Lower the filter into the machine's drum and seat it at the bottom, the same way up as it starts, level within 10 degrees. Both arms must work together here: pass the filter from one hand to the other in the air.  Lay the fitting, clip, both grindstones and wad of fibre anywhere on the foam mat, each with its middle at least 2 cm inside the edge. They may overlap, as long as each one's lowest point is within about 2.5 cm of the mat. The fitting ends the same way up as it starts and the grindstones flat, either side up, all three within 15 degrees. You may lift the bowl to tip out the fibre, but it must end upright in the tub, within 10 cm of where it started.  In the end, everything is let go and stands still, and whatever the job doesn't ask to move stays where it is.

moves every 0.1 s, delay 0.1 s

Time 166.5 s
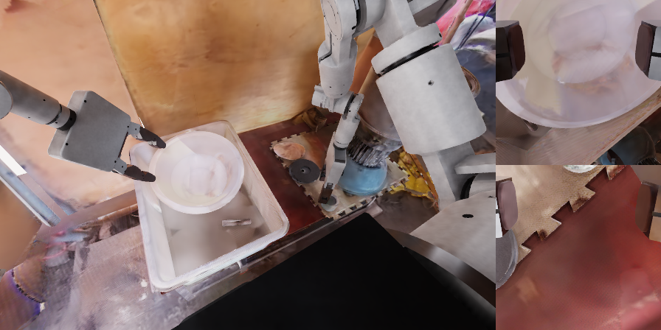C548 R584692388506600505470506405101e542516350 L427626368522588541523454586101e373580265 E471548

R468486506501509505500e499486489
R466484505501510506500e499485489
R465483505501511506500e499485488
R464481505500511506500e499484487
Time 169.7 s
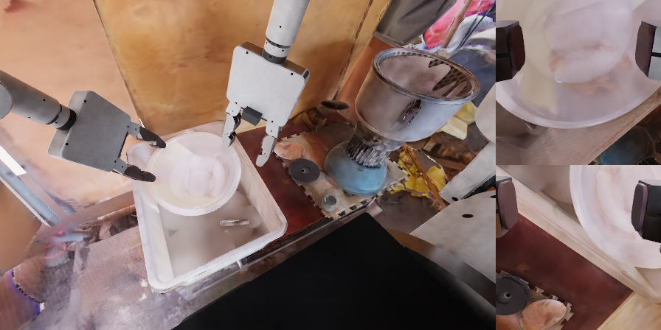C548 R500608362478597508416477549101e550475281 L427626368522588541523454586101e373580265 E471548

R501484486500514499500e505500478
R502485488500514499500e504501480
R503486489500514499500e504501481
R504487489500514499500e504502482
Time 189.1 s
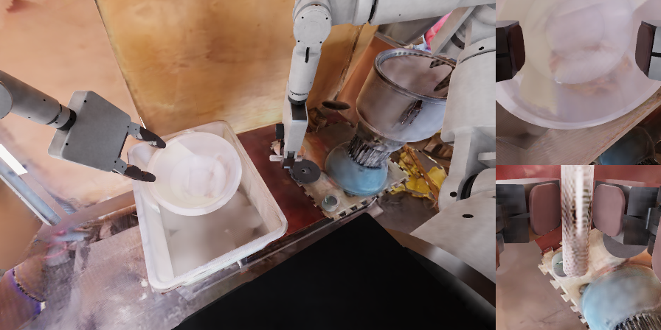C548 R538637383504598520508479598023e613515361 L427626368522588541523454586101e373580266 E471548

R512499507e511506499
hold
hold
hold
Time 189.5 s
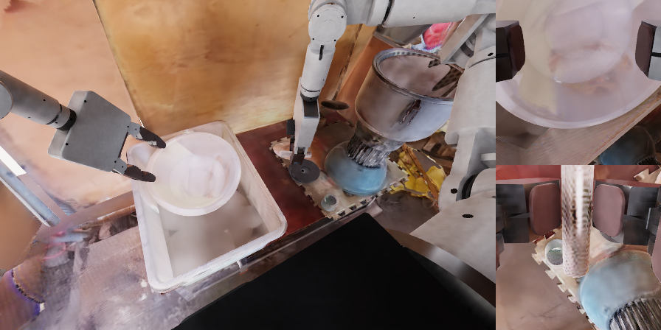C548 R545637386505598521511478597023e620518361 L427626368522588541523454586101e373580265 E471548

hold
R500504501e499500501
R501514505e497501502
R504528511499501499500e495502503
R510541516498502499500e493504505
R517552519498503498500e494506506
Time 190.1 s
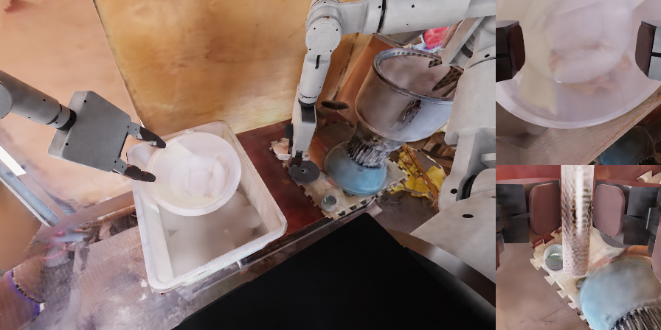C548 R545645389505598520511479597023e619519362 L427626368522588541523454586101e373580265 E471548

R522558521498503498500e491507507
R533564521498503497500e492508507
R542566519499502496500e492510508
R548565516499501496500e493511507
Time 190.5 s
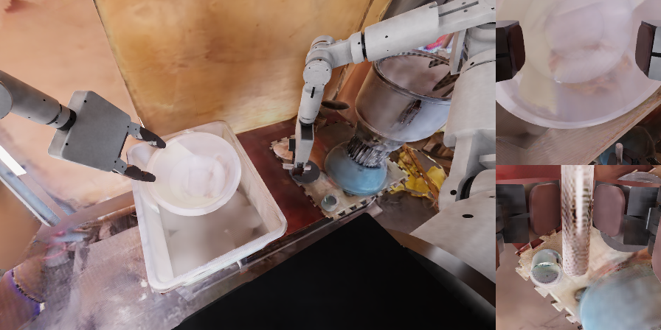C548 R555671399508598518515481597023e616522364 L427626368522588541523454586101e373580265 E471548

R551560512500501496500e494510507
R556554508500501496500e495510506
R553546504499500496500e497509505
R547536501499500497500e497508505
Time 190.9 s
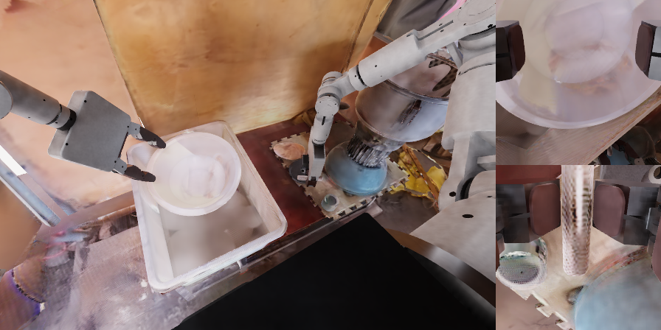C548 R576695404513598518514481597023e613526367 L427626368522588541523454586101e373580265 E471548

R536526499500499498500e498506503
R521514500e499504502
R509505499e499502501
R502501500
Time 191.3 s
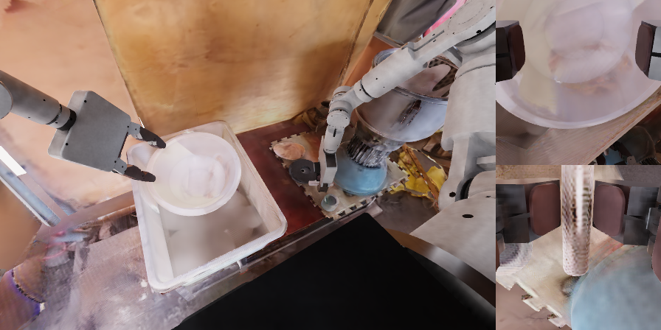C548 R590705404516597518513480597023e613528369 L427626368522588541523454586101e373580265 E471548

hold
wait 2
R500506500
R500512500
R501514499
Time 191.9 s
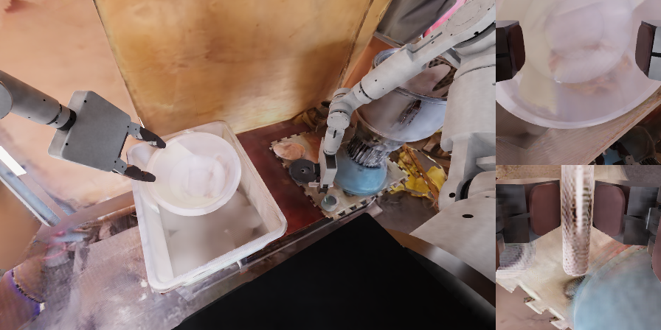C548 R590707404516597517513481597023e612529369 L427626368522588541523454586101e373580265 E471548

R501514499
R500514499
R500514500
R501514500
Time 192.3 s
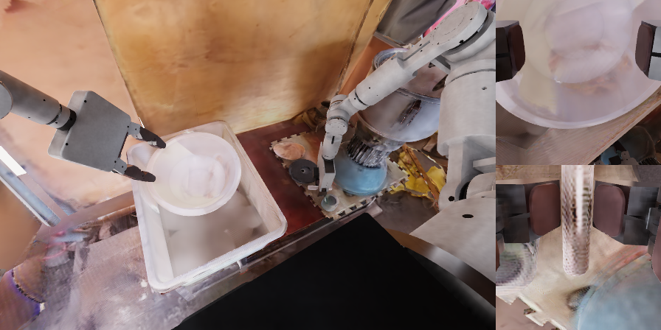C548 R590713403516597517513481597023e609533371 L427626368522588541523454586101e373580265 E471548

R501511500
R500510499e487505503
R500504500500500499516e488500502
R502499500500500499516
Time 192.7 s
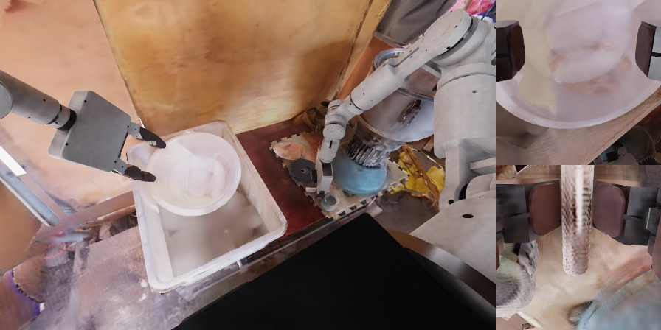C548 R589717404516597518512480597028e606536372 L427626368522588541523454586101e373580265 E471548

R499493500
R498488499
R498486500
R499486500
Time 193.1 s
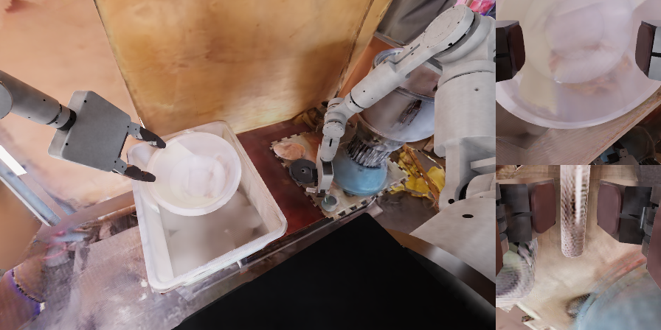C548 R589714404517597518513480597038e606534371 L427626368522588541523454586101e373580265 E471548

R498486500e500487497
R498486499500500500523e500487496
R499485499500500500523
R498486500500500500506
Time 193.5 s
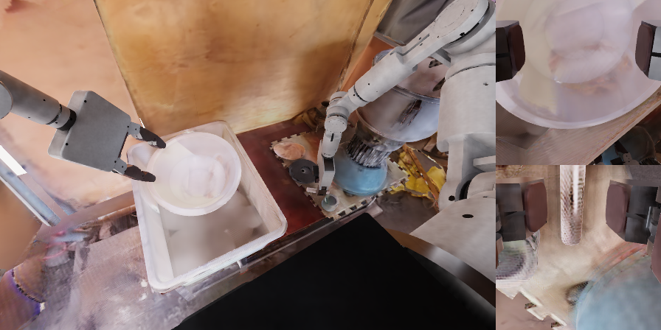C548 R589708403517597517513480597057e607529370 L427626368522588541523454586101e373580265 E471548

R498486500
R498486499
R499486499
R499490500
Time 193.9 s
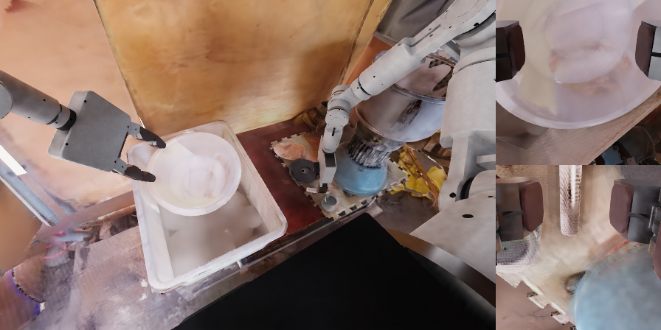C548 R588702403517597517513480597061e609524368 L427626368522588541523454586101e373580265 E471548

R499490500500500500540
R499487500500500500540
R498486500500500500513
R498486499
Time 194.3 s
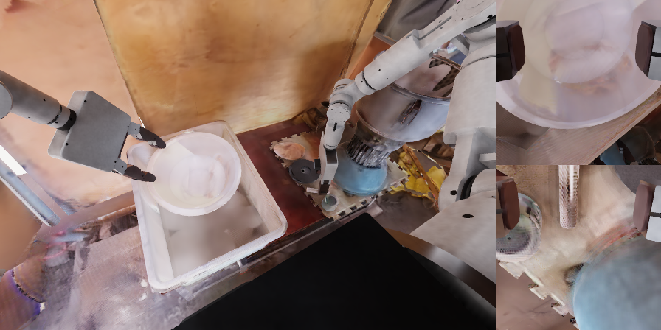C548 R588697402517597517513480597100e611521366 L427626368522588541523454586101e373580265 E471548

R499486499
R498486500
R498488500e510496496
R499494500e508500498
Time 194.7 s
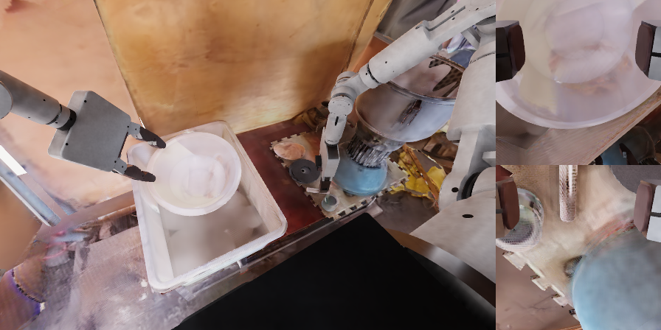C548 R588691402517597517513481597100e613518364 L427626368522588541523454586101e373580265 E471548

hold
hold
hold
L505509495498499498500e498505498
L517531479495496494500e493517491
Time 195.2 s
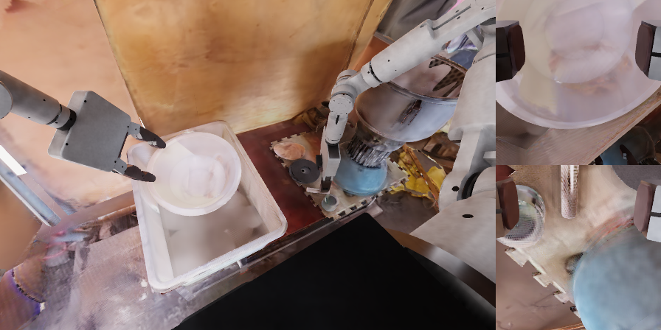C548 R588691401517597517513481597100e615518364 L427626368522588541522454586101e373581265 E471548

L530555459490494491500e487531482
L539566443486494489500e486536477
L537561441486495489500e487533477
L525540457491497493500e491523483
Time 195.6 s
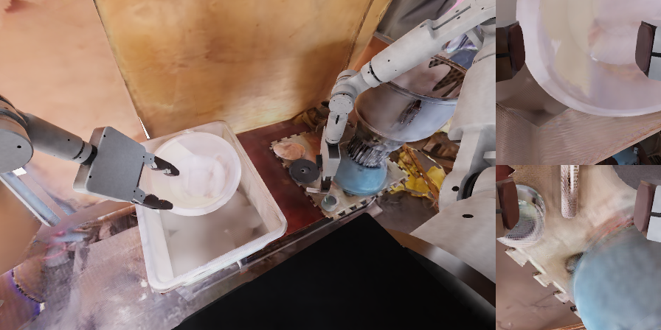C548 R588691401517597517513481597100e615518364 L441647350532590530509466594101e369590259 E471548

L509516482496499498500e496509493
L501504496
L500500500
hold
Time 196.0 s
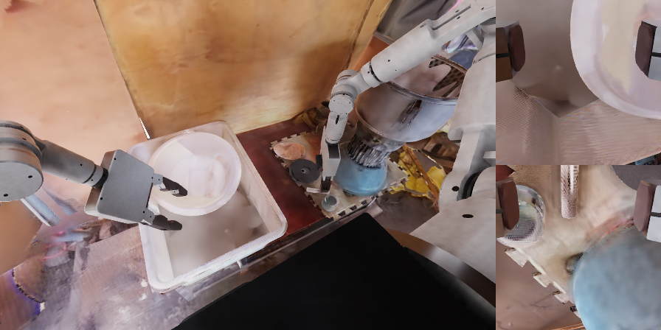C548 R588691401517597517513481597100e615518364 L445655341535591524506473596101e367596255 E471548

hold
L502505503500500500482
L504510506500500500482
L505511506
L506511505e515515500
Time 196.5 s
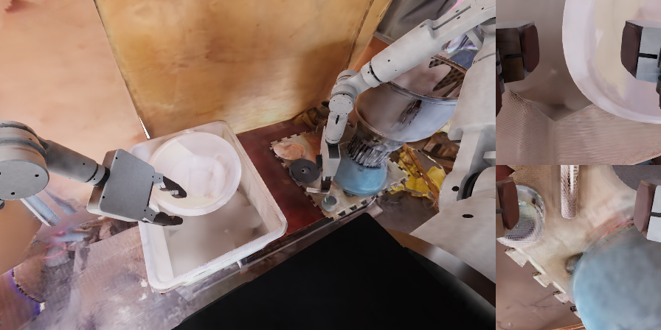C548 R588691401517597517513481597100e615518364 L445657343535591525505472596079e368597255 E471548

L505512505e517517500
L506507503
L504507502500500500490
L504510504500500500491
